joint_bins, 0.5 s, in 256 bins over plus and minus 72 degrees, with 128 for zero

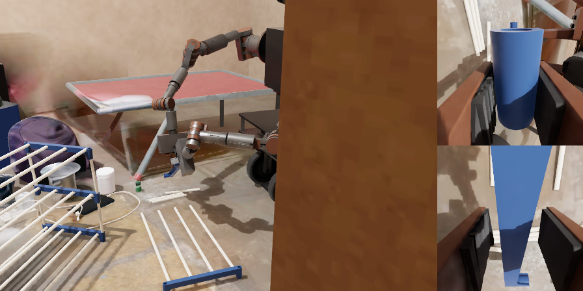R joints -14 96 -39 -31 130 50 -54, 517 -72 213, -1 22 -97, 100 4 0, 32. L joints -119 -97 111 -65 -54 67 -25, 517 17 252, -3 -81 -59, 3 -59 81, 21. Camera 942 1677 958, -32 -88 -34, -94 34 0

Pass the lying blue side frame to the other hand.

128 128 129 129 129 128 128 167 128 128 127 128 128 128 117 0
